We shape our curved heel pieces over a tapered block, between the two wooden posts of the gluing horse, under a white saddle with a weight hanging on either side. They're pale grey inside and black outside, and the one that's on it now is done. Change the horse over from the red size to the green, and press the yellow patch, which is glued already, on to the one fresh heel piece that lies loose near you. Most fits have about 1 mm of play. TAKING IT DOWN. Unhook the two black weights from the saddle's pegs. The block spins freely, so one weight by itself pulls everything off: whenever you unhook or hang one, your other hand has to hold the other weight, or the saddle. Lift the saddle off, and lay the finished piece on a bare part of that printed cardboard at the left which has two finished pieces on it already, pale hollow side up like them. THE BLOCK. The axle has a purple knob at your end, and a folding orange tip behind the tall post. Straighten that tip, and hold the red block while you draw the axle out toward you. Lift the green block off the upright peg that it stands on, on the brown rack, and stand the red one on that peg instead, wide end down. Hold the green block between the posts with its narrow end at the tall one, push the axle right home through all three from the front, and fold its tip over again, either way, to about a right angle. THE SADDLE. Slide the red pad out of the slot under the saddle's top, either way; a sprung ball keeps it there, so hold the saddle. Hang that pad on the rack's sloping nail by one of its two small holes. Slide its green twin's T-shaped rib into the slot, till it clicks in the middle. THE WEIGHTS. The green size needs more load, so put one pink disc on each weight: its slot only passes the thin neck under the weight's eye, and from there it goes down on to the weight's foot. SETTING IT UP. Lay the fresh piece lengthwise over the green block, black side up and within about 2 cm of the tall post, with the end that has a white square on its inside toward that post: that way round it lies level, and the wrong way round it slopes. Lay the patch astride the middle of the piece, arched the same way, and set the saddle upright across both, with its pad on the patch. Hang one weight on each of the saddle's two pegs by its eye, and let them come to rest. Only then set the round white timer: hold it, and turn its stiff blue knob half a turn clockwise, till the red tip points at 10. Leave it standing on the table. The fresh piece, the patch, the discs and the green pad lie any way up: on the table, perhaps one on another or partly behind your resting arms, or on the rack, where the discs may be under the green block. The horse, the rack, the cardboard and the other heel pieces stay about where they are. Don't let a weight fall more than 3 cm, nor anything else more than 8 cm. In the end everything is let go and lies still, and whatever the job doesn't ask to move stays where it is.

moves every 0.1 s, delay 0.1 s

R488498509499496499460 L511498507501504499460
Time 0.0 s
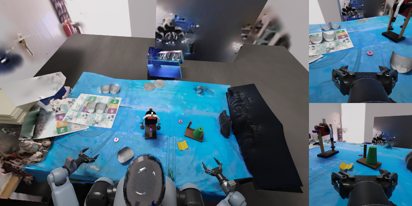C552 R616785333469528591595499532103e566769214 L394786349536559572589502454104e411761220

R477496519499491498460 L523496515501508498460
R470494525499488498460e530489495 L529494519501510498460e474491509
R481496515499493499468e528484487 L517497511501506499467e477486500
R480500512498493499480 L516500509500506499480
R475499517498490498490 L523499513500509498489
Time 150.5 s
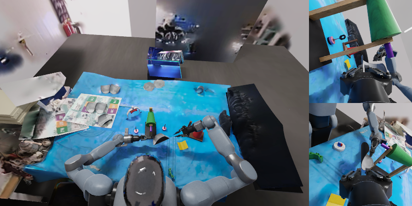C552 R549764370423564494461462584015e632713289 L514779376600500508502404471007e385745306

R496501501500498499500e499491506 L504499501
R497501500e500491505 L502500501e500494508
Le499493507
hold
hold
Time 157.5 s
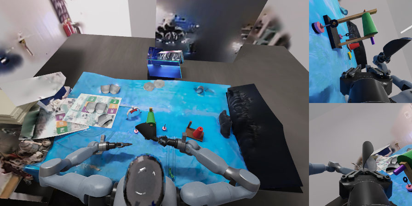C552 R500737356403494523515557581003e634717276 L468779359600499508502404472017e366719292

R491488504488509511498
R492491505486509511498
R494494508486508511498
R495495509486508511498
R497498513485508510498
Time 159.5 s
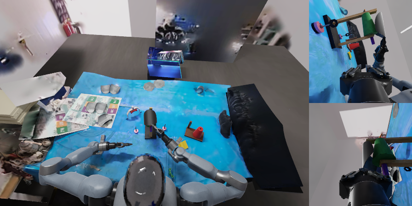C552 R504739385432486572486599506003e628734278 L468779359600499508502404472017e366718293

R503504506496501503498 Le501497505
R502503505496501502498 Le501497505
R502502505496501502498
R502501505497501503498
R502501505497501503498e495510496
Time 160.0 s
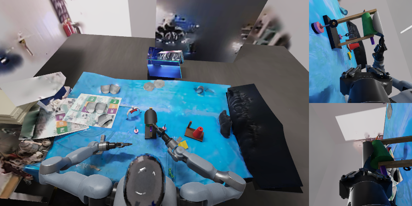C552 R506740388434487574481598500003e626737277 L468779359600499508501404472017e366717294

R501502504e495510495
hold
hold
hold
hold
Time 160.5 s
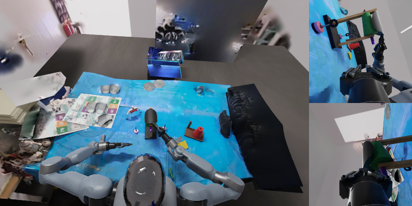C552 R506741389435488575479598498003e625739276 L468779359600499508502404472017e366717294

R499505499501501499498
R499508498
R499509498
R500509499501501500498
R500508500e496509496
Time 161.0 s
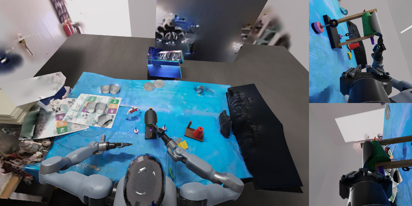C552 R505743388435487575480598500003e625740276 L468779359600499508502404472017e366717294

R500509500e496508495
R500507500
R500506500
R500504500500500500514
R500502500500500500511
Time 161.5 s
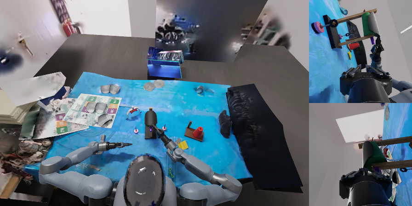C552 R506746388436487575481598501004e623743275 L468779359600499508502404472017e366717294

R500501499500500500509
hold
hold
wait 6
R503500497
R506501493
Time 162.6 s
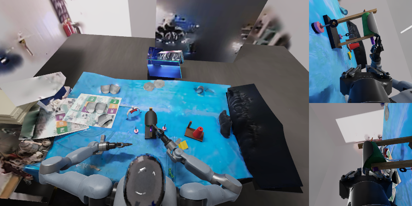C552 R506747388436487576481598501013e624742274 L468779359600499508502404472017e366717294

R507501491
R507501490
R513502483
R520503476
R523509479504495496540
